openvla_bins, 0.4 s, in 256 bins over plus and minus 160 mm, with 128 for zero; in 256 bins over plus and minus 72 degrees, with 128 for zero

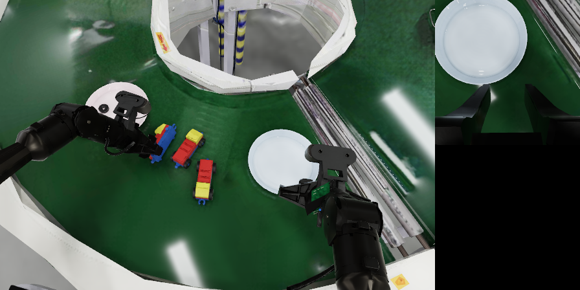R 202 94 654, 8 -4 100, 99 15 -8, 37. L -169 4 776, 35 20 92, -86 -31 40, 54. Camera 748, -1 -43 -90

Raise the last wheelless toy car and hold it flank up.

128 128 128 128 128 128 111 132 132 134 128 128 128 161
